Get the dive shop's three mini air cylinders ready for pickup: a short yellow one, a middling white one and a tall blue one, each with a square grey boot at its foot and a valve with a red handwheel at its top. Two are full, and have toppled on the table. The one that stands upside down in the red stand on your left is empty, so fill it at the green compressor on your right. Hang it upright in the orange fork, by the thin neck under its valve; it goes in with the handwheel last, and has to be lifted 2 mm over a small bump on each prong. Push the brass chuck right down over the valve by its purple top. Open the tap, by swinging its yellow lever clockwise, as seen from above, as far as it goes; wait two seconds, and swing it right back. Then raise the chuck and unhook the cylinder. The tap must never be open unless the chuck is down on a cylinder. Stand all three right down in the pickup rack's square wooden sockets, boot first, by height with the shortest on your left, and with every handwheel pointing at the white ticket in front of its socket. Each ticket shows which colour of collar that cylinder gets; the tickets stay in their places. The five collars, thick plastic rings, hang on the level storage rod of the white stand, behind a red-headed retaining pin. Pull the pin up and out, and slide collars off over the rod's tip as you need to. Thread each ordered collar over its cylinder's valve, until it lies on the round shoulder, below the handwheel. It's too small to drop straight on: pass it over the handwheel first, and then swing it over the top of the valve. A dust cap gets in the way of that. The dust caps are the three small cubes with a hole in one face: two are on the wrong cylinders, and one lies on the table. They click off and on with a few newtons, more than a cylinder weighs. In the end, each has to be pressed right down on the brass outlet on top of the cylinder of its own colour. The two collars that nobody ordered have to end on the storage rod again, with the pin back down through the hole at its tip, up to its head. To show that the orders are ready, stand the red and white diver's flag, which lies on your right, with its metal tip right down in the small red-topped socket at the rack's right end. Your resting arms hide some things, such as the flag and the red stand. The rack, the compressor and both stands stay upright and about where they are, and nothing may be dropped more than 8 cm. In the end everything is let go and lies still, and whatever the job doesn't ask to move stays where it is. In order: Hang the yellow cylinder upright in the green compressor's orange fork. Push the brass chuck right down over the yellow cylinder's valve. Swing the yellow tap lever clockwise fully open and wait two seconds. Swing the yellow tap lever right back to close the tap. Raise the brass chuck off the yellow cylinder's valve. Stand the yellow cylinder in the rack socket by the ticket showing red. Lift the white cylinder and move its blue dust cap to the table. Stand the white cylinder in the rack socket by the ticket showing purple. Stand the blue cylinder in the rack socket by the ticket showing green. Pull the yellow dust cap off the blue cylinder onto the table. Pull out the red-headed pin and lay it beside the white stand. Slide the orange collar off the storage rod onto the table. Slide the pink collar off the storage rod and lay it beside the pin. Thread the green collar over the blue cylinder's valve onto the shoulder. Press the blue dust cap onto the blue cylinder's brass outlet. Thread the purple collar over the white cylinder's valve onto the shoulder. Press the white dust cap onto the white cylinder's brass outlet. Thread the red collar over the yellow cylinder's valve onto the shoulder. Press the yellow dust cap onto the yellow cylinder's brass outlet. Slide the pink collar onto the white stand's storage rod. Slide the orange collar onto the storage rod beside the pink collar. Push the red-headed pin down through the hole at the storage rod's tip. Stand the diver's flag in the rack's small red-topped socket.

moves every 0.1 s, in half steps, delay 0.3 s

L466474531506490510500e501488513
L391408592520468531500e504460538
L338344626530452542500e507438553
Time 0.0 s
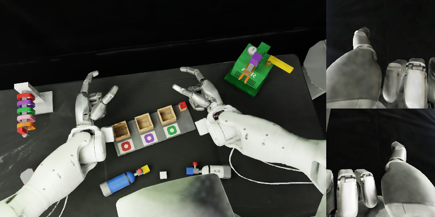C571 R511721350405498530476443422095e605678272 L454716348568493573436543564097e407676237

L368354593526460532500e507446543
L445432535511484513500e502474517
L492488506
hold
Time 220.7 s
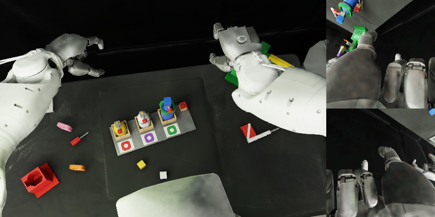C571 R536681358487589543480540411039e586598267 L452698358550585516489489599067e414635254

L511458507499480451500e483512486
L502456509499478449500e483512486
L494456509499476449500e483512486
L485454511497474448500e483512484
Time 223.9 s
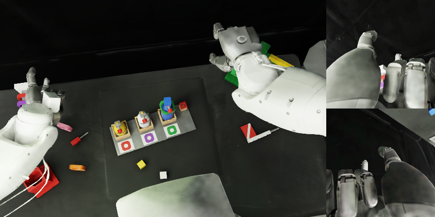C571 R536681358487589543480540411039e586598267 L410702345494498600516599503067e394649228

hold
hold
hold
hold
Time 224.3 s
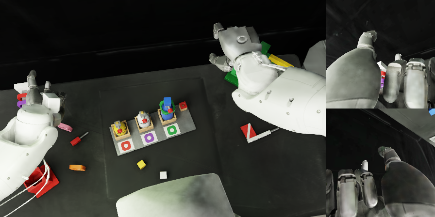C571 R536681358487589543480540411039e586598267 L410703344493500600517598501067e394650227

hold
L495506497499496496500e498502498
L480522489495488485500e497508493
L464542478492476470500e495516487
L452558467489466459500e494520482
L444568457488460454500e495522478
L444568450486458454500e493520476
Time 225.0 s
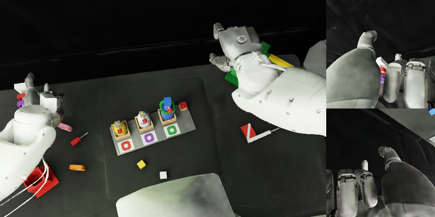C571 R536681358487589543480540411039e586598267 L405709340480507598533594500067e393652225

L448566447485458456500e493518476
L458556452488462460500e495516478
L468544460492470470500e496512481
L479526475496480483500e498506489
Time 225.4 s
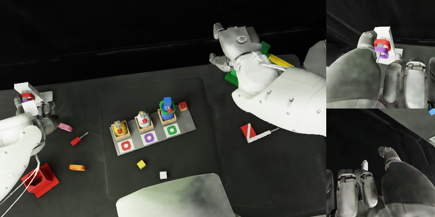C571 R536681358487589543480540411039e586598267 L395722331459525588560580505067e392655222

L492510490497492493500e499502496
hold
hold
hold
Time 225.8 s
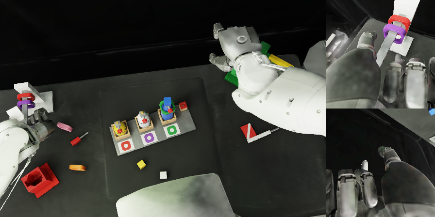C571 R536681358487589543480540411039e586598267 L390728326451535580570571512067e392657219

hold
L498500510
L496500520
L499498524
L501498525
L501498525
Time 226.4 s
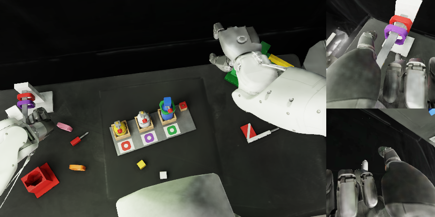C571 R536681358487589543480540411039e586598267 L389728328451535580570571512067e392658221

L499500524
L500500520
L501498515
L501498506500500500460
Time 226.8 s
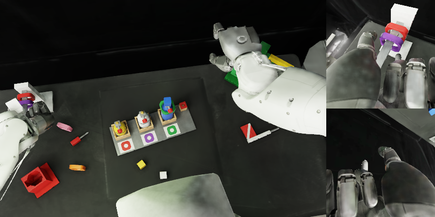C571 R536681358487589543480540411039e586598267 L388728333451535580570571512067e394658224

L502500502500500500460
L502500502500500500460
L502500502500500500460
L502500500500500500460
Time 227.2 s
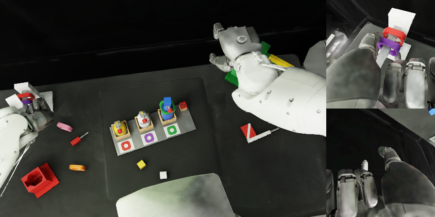C571 R536681358487589543480540411039e586598267 L388728334451535580570571511051e394659226

L503492495
L502484490
L500488482
L501496476
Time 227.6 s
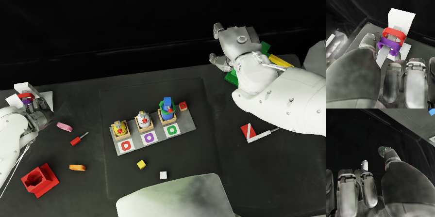C571 R536681358487589543480540411039e586598267 L389727334451536580570571511051e394659226

L500500473
L502500474
L501500476
L499500475
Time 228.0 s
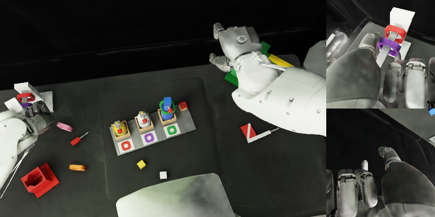C571 R536681358487589543480540411039e586598267 L390725329451535580570571511051e393657222

L500500473
L502500474
L502500474
L500500473
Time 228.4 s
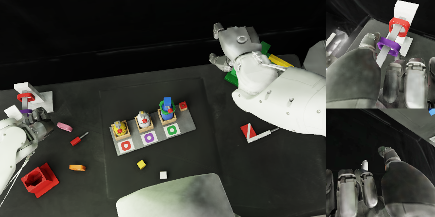C571 R536681358487589543480540411039e586598267 L391725324451536580570571511051e391656217

L499500475
L501500476
L502500474
L500502473
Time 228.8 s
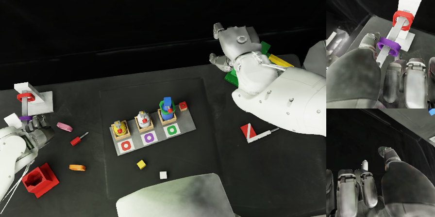C571 R536681358487589543480540411039e586598267 L391725319451536580570571511051e390655212

L500502473
L502500474
L501500476
L501500476
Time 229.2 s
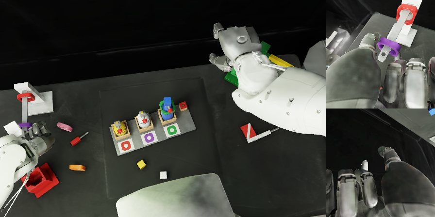C571 R536681358487589543480540411039e586598267 L392726313451536580570571511051e389654208

L502500474
L501500476
L501500486
L501500488
